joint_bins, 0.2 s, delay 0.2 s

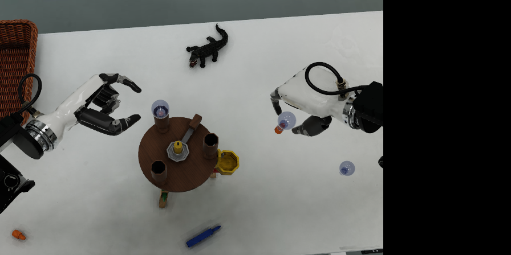R joints 64 -57 15 106 -92 19 -10, 386 -183 223, -25 46 -85, 82 56 6, 31, tips -66 114 169, -74 170 184, -68 118 134, -87 121 123, -107 124 112. L joints -27 30 -54 -95 62 -10 16, 424 78 256, -6 -99 -16, 100 -5 -8, 46, tips 29 109 189, 30 189 199, 38 127 148, 59 132 142, 80 136 135. Camera 102 10 931, 37 -3 -93, -9 -100 0

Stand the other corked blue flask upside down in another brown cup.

147 158 138 126 137 158 115 0 128 128 128 128 128 128 128 128 128 128 128 128 128 128 128 128 128 128 128 128 128 128 141 128 128 128 128 128 128 128 128 128 128 128 128 128 128 128
